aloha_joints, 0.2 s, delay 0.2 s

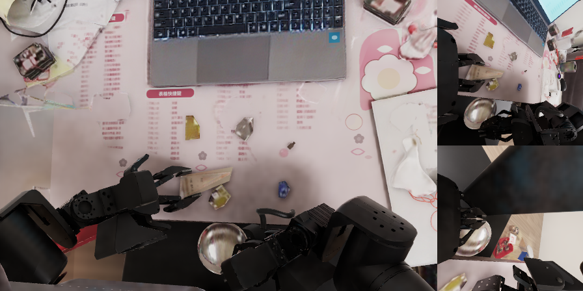R joints 24 -31 42 -92 27 -22 56, 0 -14 -2, -42 72 -56, 87 50 0, 4. L joints 37 38 -32 -124 -16 30 -27, 153 65 20, 23 -60 -77, -94 -34 -2, 38. Camera 153 -203 853, 8 25 -97, 2 -97 -25
[0.648, 0.662, -0.553, -2.166, -0.281, 0.526, -0.476, 0.37, 0.419, -0.547, 0.737, -1.598, 0.476, -0.385, 0.981, 0.04]

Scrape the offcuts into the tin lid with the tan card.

[0.656, 0.745, -0.675, -2.178, -0.380, 0.455, -0.518, 0.31, 0.420, -0.546, 0.737, -1.599, 0.478, -0.384, 0.979, 0.00]
